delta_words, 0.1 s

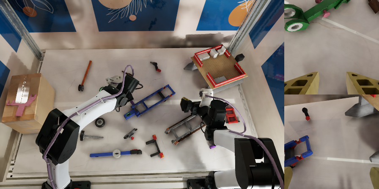R 247 821 425, -26 41 88, 96 20 19, 93. L -103 832 442, -12 85 52, 91 -12 40, 31. Camera 905, 0 88 48, 100 0 0

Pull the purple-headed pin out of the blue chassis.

L right 24 down 13 near 14 tipnear 10 ccw 4 tipright 2 open 1
